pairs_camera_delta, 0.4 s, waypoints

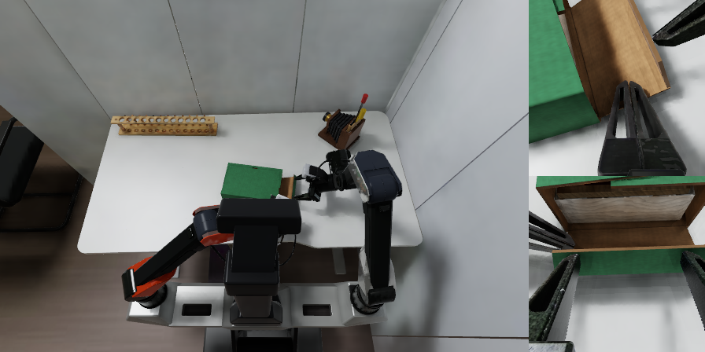R 115 42 1033, -80 16 57, 16 -87 47, 70. L 74 104 1034, 38 -49 78, 91 37 -20, 0. Camera 986, -1 -48 -88

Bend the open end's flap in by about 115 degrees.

R: position x=-13 y=+2 z=+3 rotation rx=-0.1 ry=-0.4 rz=-0.6 grip=+1 | L: position x=+0 y=+0 z=+0 rotation rx=+0.3 ry=+0.1 rz=-0.2
